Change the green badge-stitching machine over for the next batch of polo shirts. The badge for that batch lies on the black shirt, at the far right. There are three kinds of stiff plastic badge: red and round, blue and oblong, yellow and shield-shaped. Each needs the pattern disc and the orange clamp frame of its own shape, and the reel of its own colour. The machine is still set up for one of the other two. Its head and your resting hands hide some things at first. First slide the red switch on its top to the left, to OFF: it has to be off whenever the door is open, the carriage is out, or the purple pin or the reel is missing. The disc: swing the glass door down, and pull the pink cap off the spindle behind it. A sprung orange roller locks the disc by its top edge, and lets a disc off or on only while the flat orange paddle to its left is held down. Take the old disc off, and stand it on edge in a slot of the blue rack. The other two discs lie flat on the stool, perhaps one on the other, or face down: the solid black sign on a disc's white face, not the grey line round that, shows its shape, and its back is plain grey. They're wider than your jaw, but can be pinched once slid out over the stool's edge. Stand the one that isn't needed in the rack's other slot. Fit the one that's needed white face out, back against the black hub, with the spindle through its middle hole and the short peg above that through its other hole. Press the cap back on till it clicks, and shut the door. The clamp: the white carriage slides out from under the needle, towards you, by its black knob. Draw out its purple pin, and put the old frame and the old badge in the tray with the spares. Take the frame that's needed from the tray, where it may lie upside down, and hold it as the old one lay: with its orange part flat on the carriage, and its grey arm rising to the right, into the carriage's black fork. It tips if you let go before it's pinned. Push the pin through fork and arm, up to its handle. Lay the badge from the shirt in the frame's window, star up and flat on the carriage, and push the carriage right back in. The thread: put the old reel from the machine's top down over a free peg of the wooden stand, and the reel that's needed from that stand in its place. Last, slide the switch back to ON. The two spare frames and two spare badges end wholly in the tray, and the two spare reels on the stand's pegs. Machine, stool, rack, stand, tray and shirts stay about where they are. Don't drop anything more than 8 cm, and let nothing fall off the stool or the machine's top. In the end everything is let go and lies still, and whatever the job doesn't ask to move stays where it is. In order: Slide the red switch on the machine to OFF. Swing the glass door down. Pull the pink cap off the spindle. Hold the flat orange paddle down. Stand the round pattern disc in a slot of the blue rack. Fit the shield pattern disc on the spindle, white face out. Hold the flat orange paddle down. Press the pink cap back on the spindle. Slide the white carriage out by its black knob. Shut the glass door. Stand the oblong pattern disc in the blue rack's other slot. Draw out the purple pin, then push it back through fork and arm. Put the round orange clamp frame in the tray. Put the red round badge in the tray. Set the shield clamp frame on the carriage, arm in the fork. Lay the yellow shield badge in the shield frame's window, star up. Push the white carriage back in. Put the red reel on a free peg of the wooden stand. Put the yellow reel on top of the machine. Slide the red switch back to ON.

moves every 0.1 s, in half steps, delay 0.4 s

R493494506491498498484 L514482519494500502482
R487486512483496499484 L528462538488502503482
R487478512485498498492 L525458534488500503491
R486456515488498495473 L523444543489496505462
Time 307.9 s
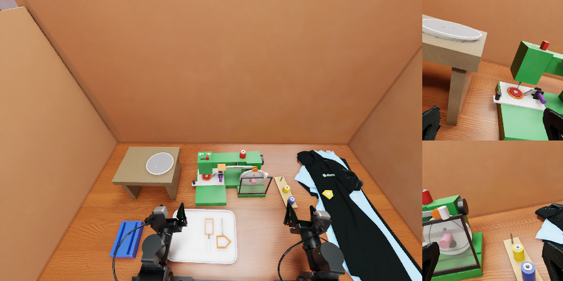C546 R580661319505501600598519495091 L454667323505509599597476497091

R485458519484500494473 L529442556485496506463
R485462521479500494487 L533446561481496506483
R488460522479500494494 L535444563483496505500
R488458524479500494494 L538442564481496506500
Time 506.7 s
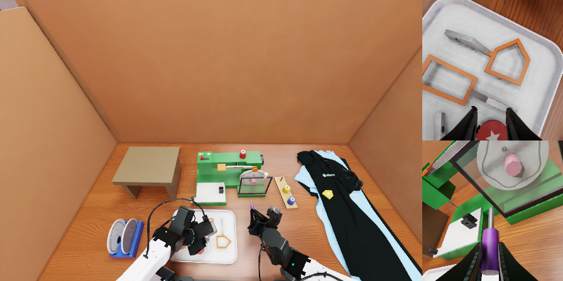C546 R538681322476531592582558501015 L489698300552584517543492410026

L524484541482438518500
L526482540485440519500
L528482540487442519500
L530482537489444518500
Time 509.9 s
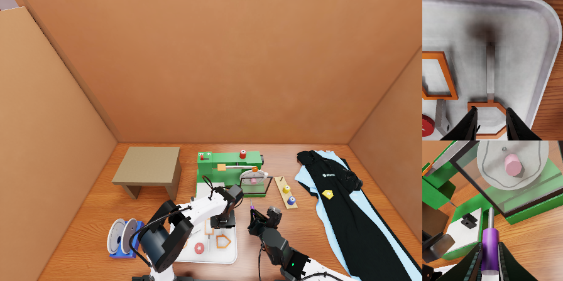C546 R538681322476531592582558501015 L506702312501600494600499500026

L502496501
L502496501
L500510506501498498500
L497524511499496498500
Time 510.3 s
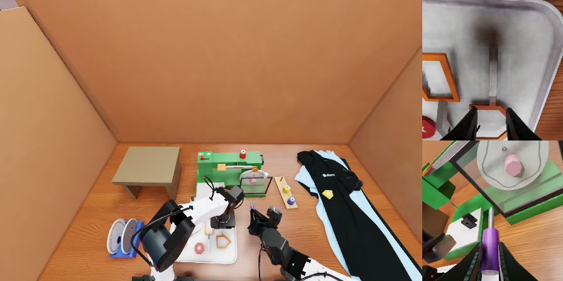C546 R538681322476531592582558501015 L505703312499600495600501500026

L496536507
L489546499494496502500
L488534493494498502500
L488520493
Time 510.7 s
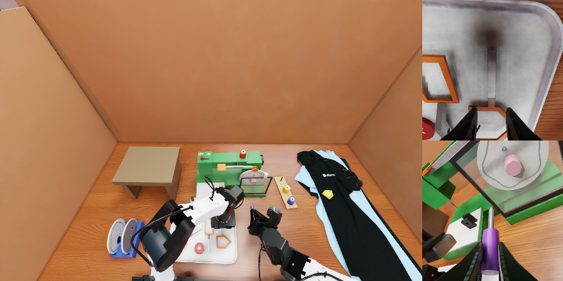C546 R538681322476531592582558501015 L506703313500600496600500500026

L488510495
L491508496
L491508496
L491508496
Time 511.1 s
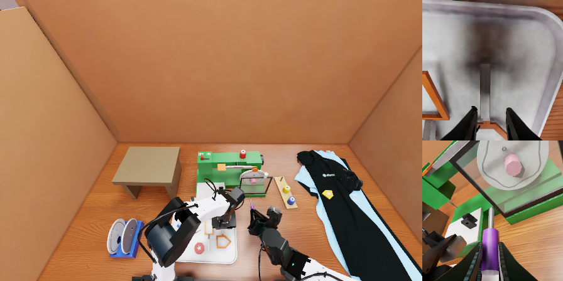C546 R538681322476531592582558501015 L507708313500600496600500500026

L491508496
L495506497
L497502497498500501474
L499500498500500500474
L499500498500500500493
L500500500500500500494
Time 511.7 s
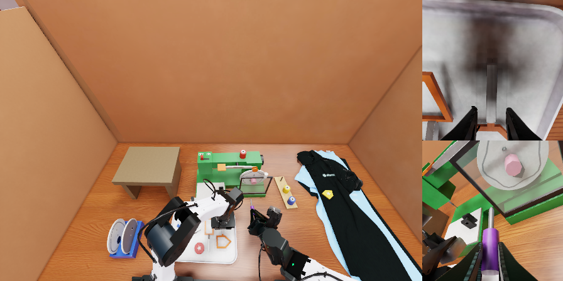C546 R538681322476531592582558501015 L505709313499600495600501501026

L500500500500500500494
hold
L506470507503500497494
L514442511505500494494
L520424519508500491494
L521412527515502487494
L510410526515504487494
L474434512510510493494
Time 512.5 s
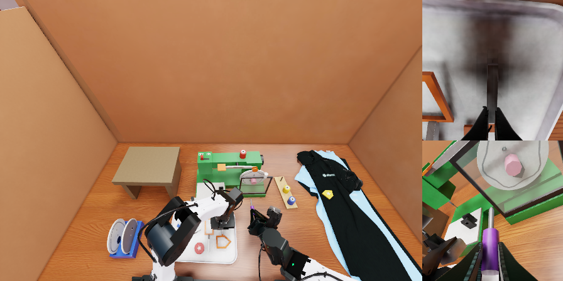C546 R538681322476531592582558501015 L505709312498600494600502501007

L450456506508516498494
L443474498506518500494
L430478497507528502494
L424472505511536501494
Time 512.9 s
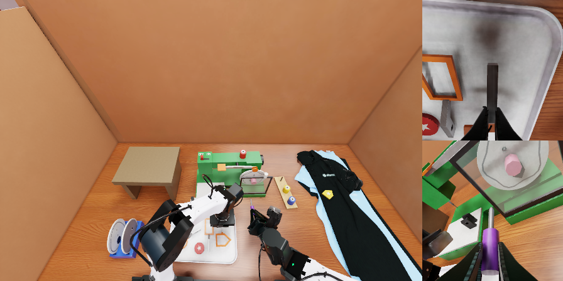C546 R538681322476531592582558501015 L504700313500600495600500501007

L425464514513538500494
L427460519515546500494
L428460523515554502494
L448458528517552501494
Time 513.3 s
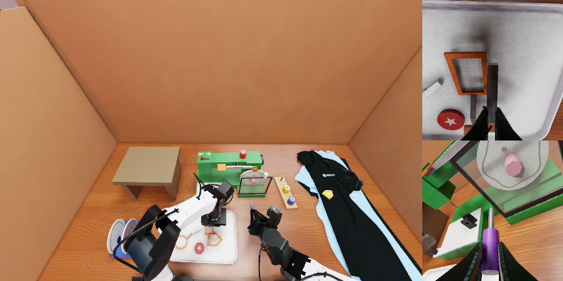C546 R538681322476531592582558501015 L495698313500600496600499495007

L470456532519548501494
L484456532519542501494
L490450538519538501494
L497448547521542500494
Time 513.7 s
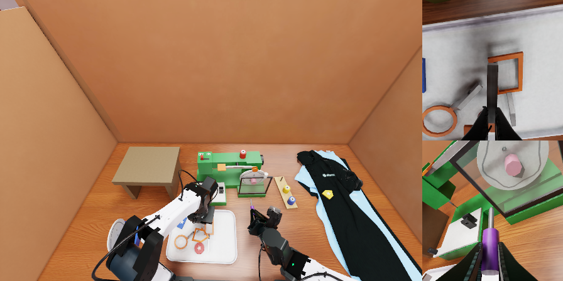C546 R538681322476531592582558501015 L483693316502600500597499477007

L503450553520550498494
L508456550518548499494
L515460544518542499494
L522468539516538499494
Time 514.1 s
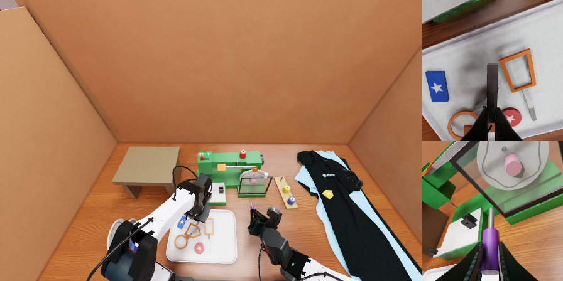C546 R538681322476531592582558501015 L480690319502600504591500459007

L524470539515536500494
L534468546516542499494
L543464554518548499494
R474496512503500503490 L552466558520554498494
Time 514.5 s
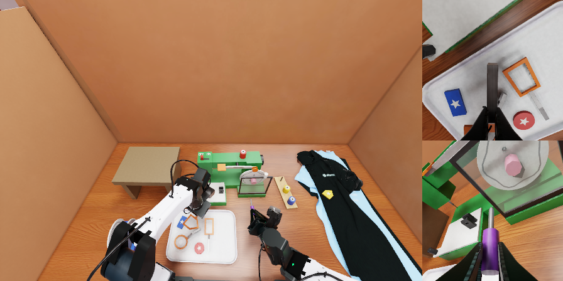C546 R538681322476531592582558501015 L480686324505599510581502442007

R446494522506498507490 L561468557520558498494
R431512529 L561472551518556499494
R424522531 L558474548516552499494
R433522528 L549476540514546498494
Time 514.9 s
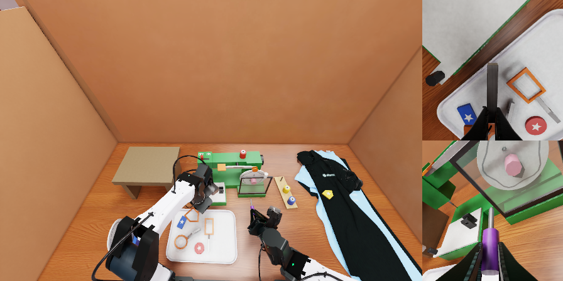C546 R538680322476530592581558502015 L484684330506599514569505428007

R435524527501504502490 L545478539516544497494
R432526530 L543480541515546495494
R434520530 L542480538513542496494
R433524528 L534484538513542496494
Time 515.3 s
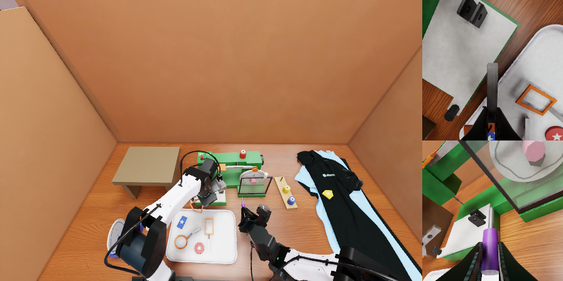C546 R528685326474529592581559504015 L490684338510598517550510414007

R429526529 L527486542516542497494
R435524525 L522486539515536495494
R446524522501502502490 L511498532512540499494
R456522519498504501490 L502510529508542500494
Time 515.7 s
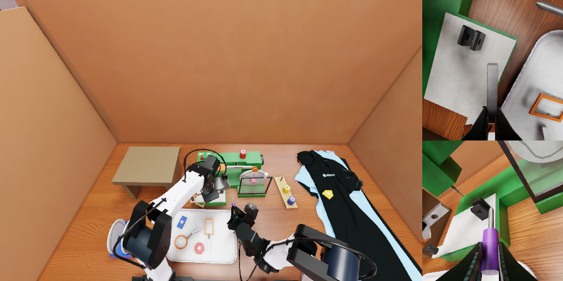C546 R518691330475530592581558503015 L494684343513597519533514407007

R469512513 L503506539510536499494
R479504508 L509498543510530497494
R488500503 L514486548511522495494
R488500503 L515476545513516494494
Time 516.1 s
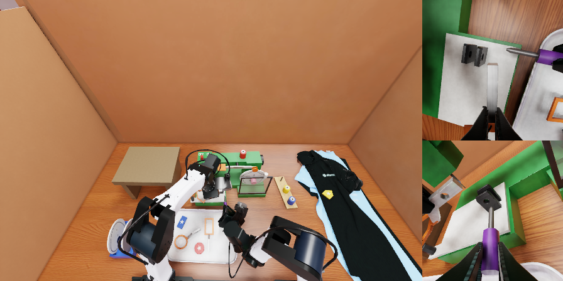C546 R509696334476530592582558502015 L496686347517596520516518403007

R488502503 L515482535509510495494
R488500503 L512490526505508496494
R492500500 L509496522503506497494
R496500499 L506496521503504497494
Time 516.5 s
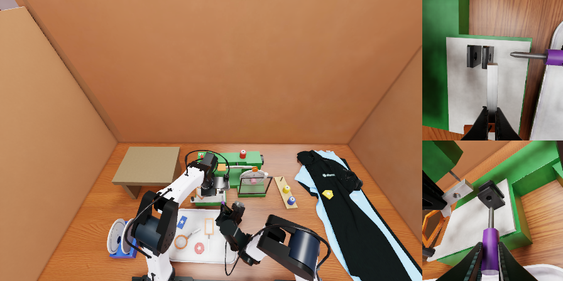C546 R507697335477531592582558501015 L495689351519596520504519402007

L507494523503504495494
L509494522503504495494
L511490522503504495494
L512486519505504496494
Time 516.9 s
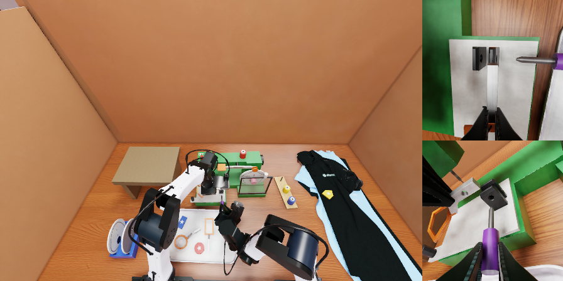C546 R506697335477531592581558501015 L495691353518597519502519402007

L511484518505502496494
L511484516505502496494
L511484516505502496494
L509484516505502496494
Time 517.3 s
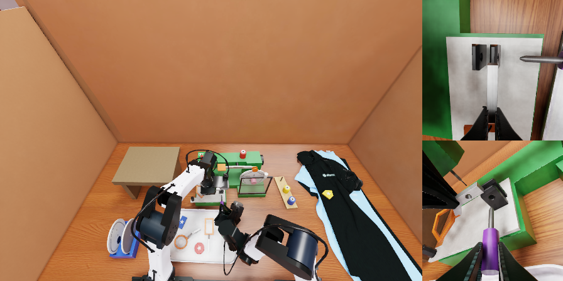C546 R506697335477531592581558501015 L495693354518597517501517401007

L508486512505502496494
L507490508
L505494503
L503494503
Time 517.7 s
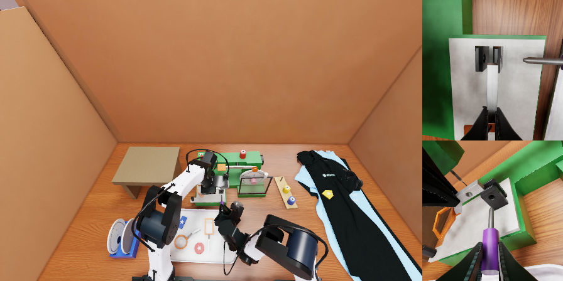C546 R506697335477531592581558501015 L495692355519597518501518402007

L502496501
L501496502
hold
hold
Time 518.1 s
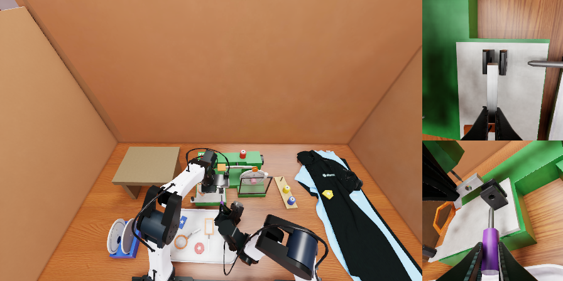C546 R506697335477531592581558501015 L496691356520596519501519402007

R499500504 L506500500498500501494
R500500508 L510504499496502499494
R500500513 L513510496494502500494
R503500516 L514518490490502501494
R502500514 L511518488490500501494
R504500513 L509512489492500500494
R505500511 L509508487494500500494
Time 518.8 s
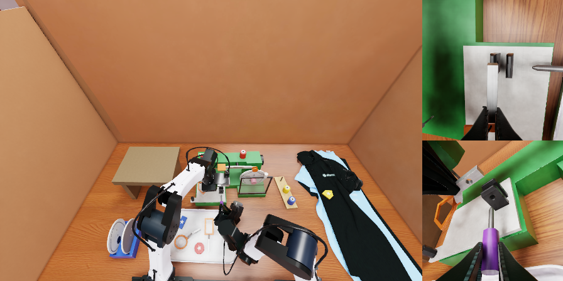C546 R506697335477530592581558501015 L497690357521596520501520402007

R505500511 L507508488
R505500509 L507508488
R505500509 L507508488
R504500507 L505508488
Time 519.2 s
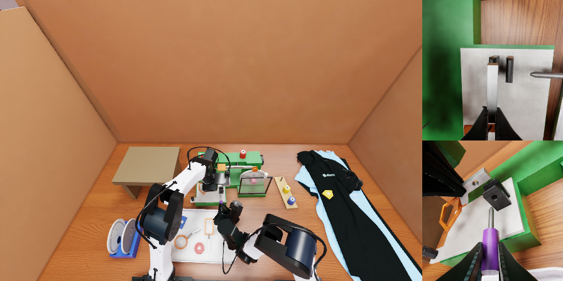C546 R505697336477530592581559501015 L497692357521596518500518402007

R503500503 L505508488
L504506491
L500506494
L499504496
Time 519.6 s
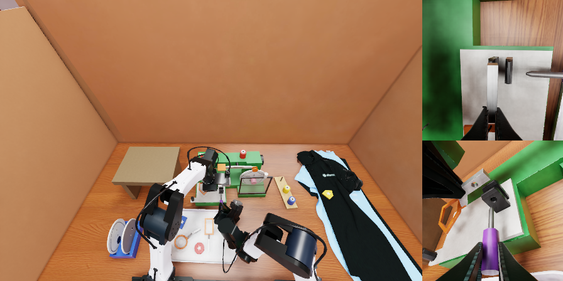C546 R505697337477531592581559501015 L498692357522596517500518402007

L499504498
L499504498
hold
hold
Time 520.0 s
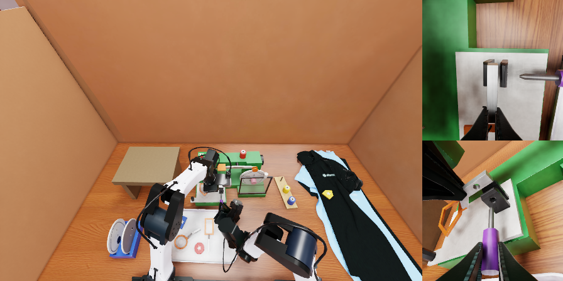C546 R505698337477531592581558501015 L498692356522596516500516401007

hold
R503500510 L497510497497500503494
R503502518 L496520495495500504494
R501502516 L497518497
R496500509 L499516496497500503494
R492496502 L499520496495502504494
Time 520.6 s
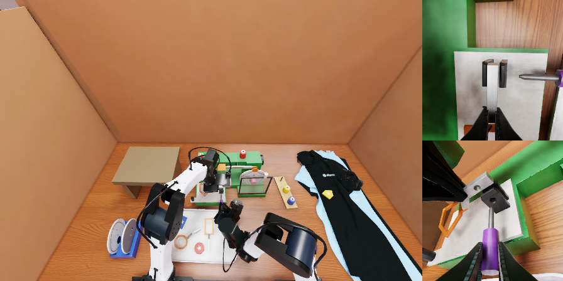C546 R506698337477531592581558501015 L498693356521596515500516401007

R492496502 L497520497495502504494
R494496502 L497518497
R494496502 L499510496
R496498501 L499510498494502502494
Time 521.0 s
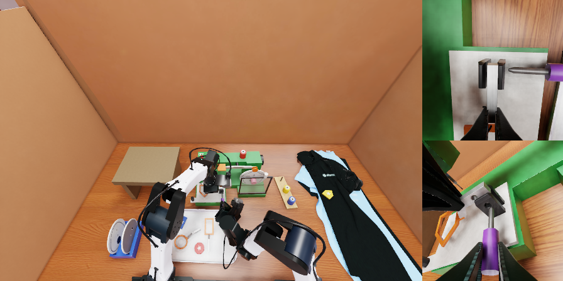C546 R507698339478531592582558500015 L498694356521597514501514401007

L499510498492502500494
L501508502492500500494
L502504501491500498494
L503504503491500496494
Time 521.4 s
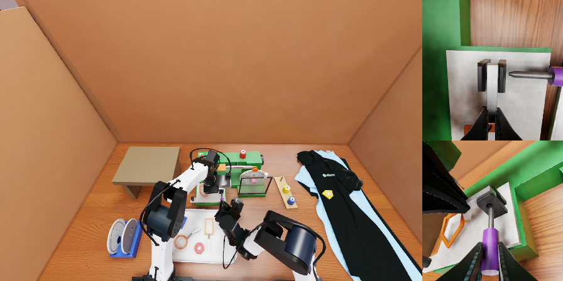C546 R506698339477531592581558501015 L498696356520597513501513401007

L504504505491500496494
L506502505491500496494
L507500504493500496494
L506498505496500495494
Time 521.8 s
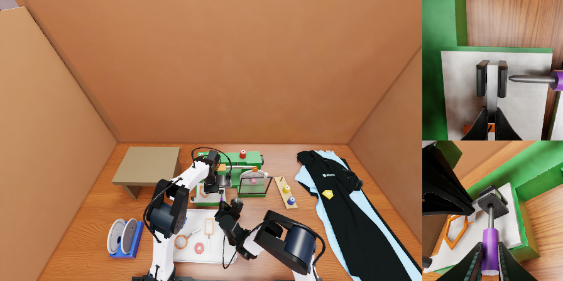C546 R506698340477531592581558501015 L498698356519598508500509400007

L504498505
L502500506
L501498504
L501500504
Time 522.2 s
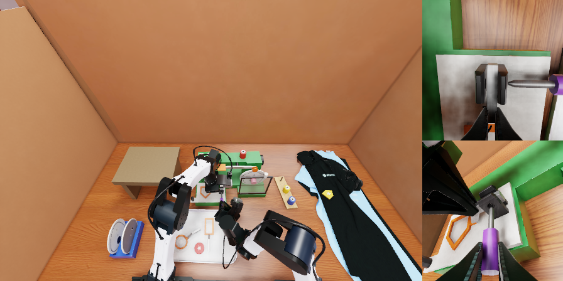C546 R506698340477531592581558501015 L499698356518598504500504400007

hold
hold
hold
hold
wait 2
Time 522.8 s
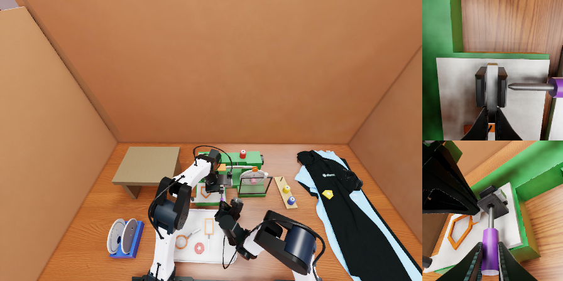C546 R506698340477531592581558501015 L500698356520598503500503400007

R499500502
R500500506
R500500508
R501498510
R500498506
R501500504
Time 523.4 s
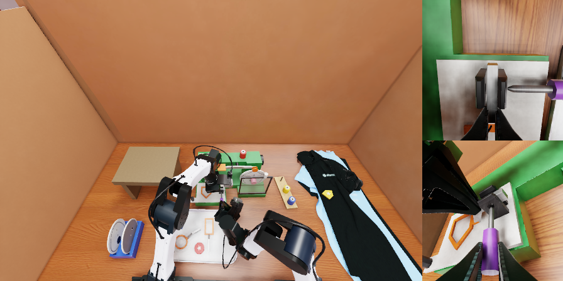C546 R506698340477531592581558501015 L500698356520598503500503400007

hold
hold
R501502510
R501502518
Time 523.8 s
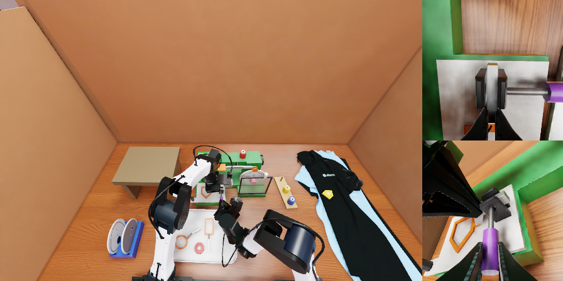C546 R506697341477530592581559501015 L500698356520598503500503400007

R501502525
R501504525
R500502523
R499504519499500496490
R500504515
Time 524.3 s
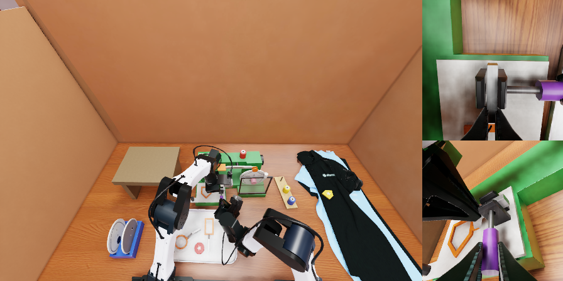C546 R506698343477531592581559501015 L500698356520598503500503400007

R500502515
R500502515500498500490
R499500517
R500500513
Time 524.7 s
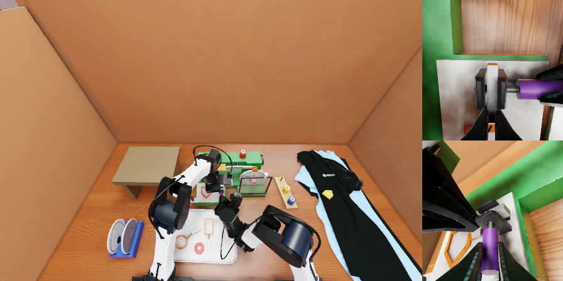C546 R506698347477530592581558501015 L500698356521598503500503400007

R500500506
R500500506
R500500506
R500500508
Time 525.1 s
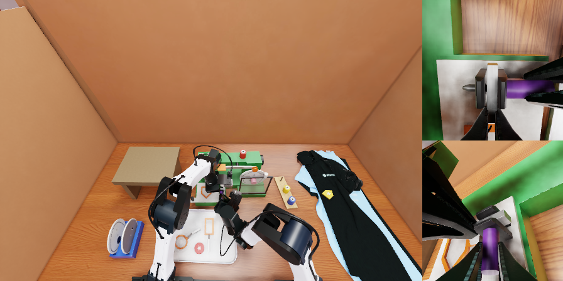C546 R506698349477531592581558501015 L500698356521598503500503400007

R500500508
R500500506
R502500506
R501500504
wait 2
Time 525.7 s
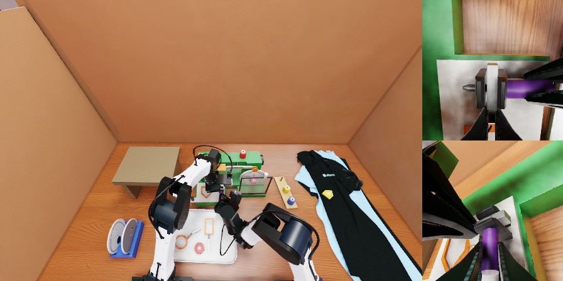C546 R506698349477531592582558501015 L500698356521598503500503400007

hold
R501500502500502500518
R501500502500502500518
R508492471500500500513
R516488433
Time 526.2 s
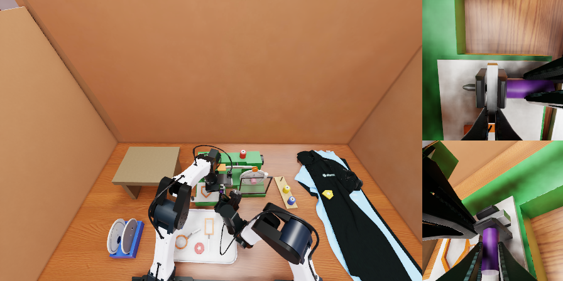C546 R506698349477531592581558501015 L500698357521598504500504400007

R520486427
R523472429500500500500
R535472434498504501500
R563480450490508501511 L498500499498500501536
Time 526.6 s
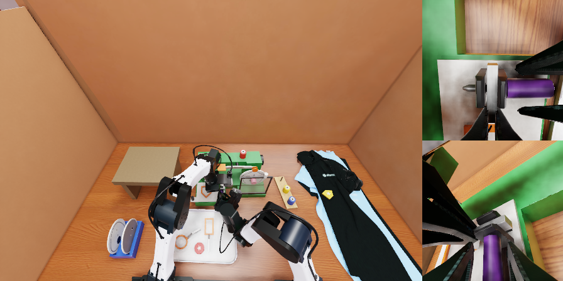C546 R506698350477531592581558501031 L500698357521598504500504400007

R580484468486512502511 L498500499498500501536
R572486481489510505505 L501500504500500500522
R578490488485510506510 L505484509507500496500
R581500485480508504510 L505470511509498495500
